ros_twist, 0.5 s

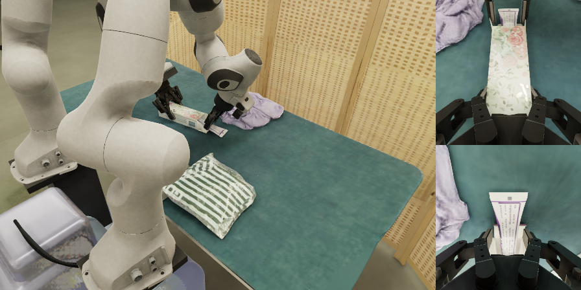R 479 32 33, -14 44 -89, -96 -28 1, 49. L 435 184 25, 16 -55 -82, -96 -28 0, 54. Camera -196 -708 721, 54 56 -62, 72 -69 0

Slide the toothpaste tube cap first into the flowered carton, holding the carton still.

right_twist: {linear: {x: 0.002, y: -0.008, z: 0.030}, angular: {x: 0.10, y: -0.14, z: 0.17}}
right_gripper: {position: 0.054}
left_twist: {linear: {x: 0.000, y: 0.000, z: 0.000}, angular: {x: 0.00, y: 0.00, z: 0.00}}
left_gripper: {position: 0.014}
